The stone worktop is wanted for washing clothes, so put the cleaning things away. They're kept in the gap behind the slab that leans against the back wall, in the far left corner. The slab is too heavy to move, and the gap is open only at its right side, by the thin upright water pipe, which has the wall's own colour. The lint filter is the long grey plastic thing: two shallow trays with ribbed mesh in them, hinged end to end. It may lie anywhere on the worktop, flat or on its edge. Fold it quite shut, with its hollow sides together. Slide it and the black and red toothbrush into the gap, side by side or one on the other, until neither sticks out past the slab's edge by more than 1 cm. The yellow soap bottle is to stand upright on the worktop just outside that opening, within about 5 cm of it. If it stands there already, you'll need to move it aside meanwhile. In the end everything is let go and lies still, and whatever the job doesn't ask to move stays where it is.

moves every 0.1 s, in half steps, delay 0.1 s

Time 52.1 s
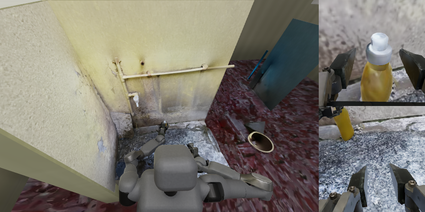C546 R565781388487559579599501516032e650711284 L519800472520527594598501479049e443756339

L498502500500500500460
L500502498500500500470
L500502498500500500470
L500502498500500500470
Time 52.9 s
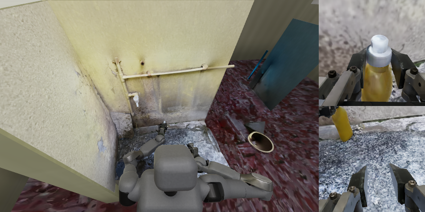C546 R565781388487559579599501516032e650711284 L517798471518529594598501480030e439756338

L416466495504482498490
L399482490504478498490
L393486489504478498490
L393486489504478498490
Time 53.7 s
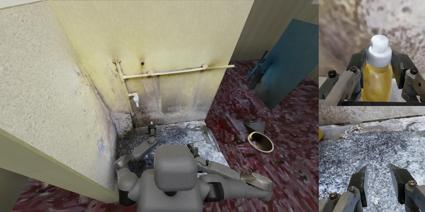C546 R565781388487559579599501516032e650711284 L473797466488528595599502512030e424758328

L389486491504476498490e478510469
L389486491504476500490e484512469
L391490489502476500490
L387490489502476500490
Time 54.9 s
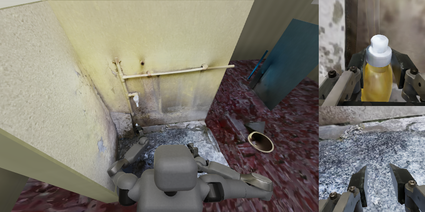C546 R565781388487559579599501516032e650711284 L434798461461528588592502540030e416759319

L502486506
L500486506
L500486506
L500488506
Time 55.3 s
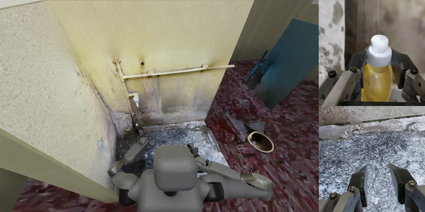C546 R565781388487559579599501516032e650711284 L434797461461527588592501540030e417759319

L500492504
hold
hold
hold
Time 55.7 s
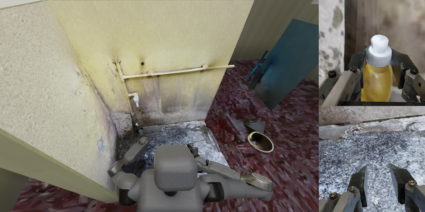C546 R565781388487559579599501516032e650711284 L434796461461527588592501540030e417759319

L496510500
L490522499
L488528497
L492530495
L500520496
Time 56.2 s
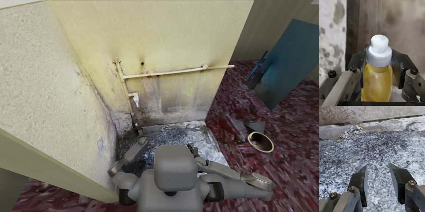C546 R565781388487559579599501516032e650711284 L432799462461526588592500540030e417759319

L502514496
L500508496
L500508496
L500508496
L500506496
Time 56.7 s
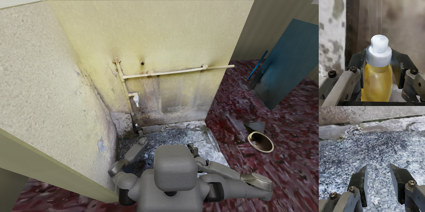C546 R565781388487559579599501516032e650711284 L433800461461526588592501540030e417759319

L500504498
L500504498
L500504498
L500504498
L500504498
L500504498
L498504498
L498504498
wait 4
L500502500500500500525
L500502500500500500525
L500502500498500500522
L502498502500500500508
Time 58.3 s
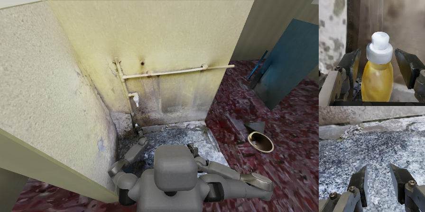C546 R565781388487559579599501516032e650711284 L432801461461527588592501540053e417759319

L502494502
L500494502
hold
hold
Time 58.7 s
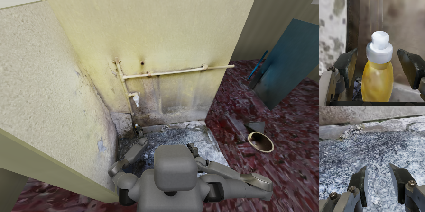C546 R565781388487559579599501516032e650711284 L433800461461527588592501540054e417759318

L507494488
L512490473
L525490458
L533488452
L551484455
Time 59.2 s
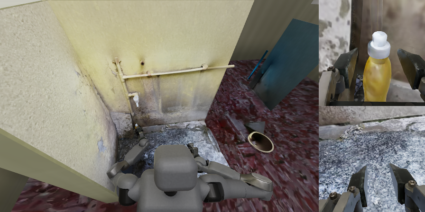C546 R565781388487559579599501516032e650711284 L436797454461526588591501541054e416760316

L560480460
L554484471
L543490479
L519498489
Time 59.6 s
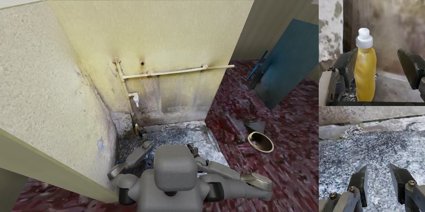C546 R565781388487559579599501516032e650711284 L445794448461526588591501540054e417762314

L510502495e507508492
L500504498e505508492
L500506498
hold
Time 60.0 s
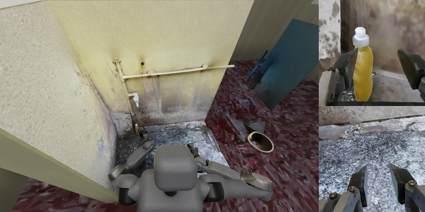C546 R565781388487559579599501516032e650711284 L446793448461526588592501540054e418763313

L500504498
hold
hold
hold
hold
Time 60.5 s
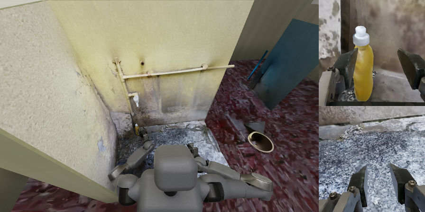C546 R565781388487559579599501516032e650711284 L446794448461527588592501540054e418763313

hold
hold
hold
hold
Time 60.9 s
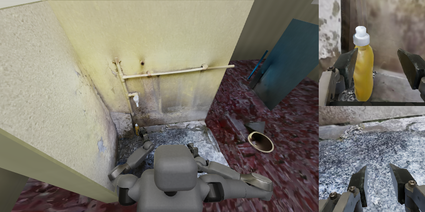C546 R565781388487559579599501516032e650711284 L446794448461526588592501540054e418763313

hold
hold
hold
hold
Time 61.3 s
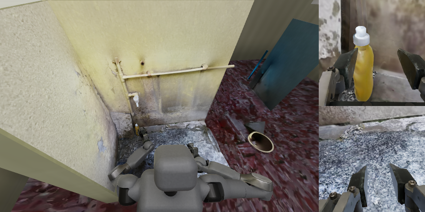C546 R565781388487559579599501516032e650711284 L446794448461526588592501540054e418763313

hold
hold
hold
hold
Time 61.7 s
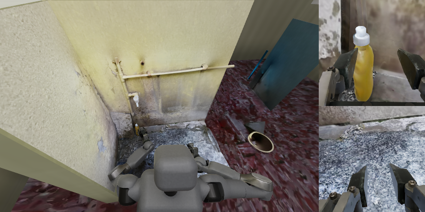C546 R565781388487559579599501516032e650711284 L446794448461526588592501540054e418763313

done
